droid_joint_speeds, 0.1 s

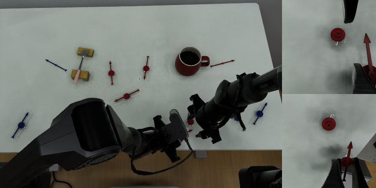R joints 26 115 -30 46 16 51, 178 -161 93, -8 19 -98, -93 -37 1, 51. L joints -69 143 -56 -4 -32 4, 159 -115 41, 24 -63 -73, -93 -36 0, 22. Camera -1 5 855, 35 0 -94, -2 -100 -1

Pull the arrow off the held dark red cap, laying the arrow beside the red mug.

[0.00, 0.00, 0.00, 0.00, 0.00, 0.00, 0.50, 0.00, 0.00, 0.00, 0.00, 0.00, 0.00, 0.88]
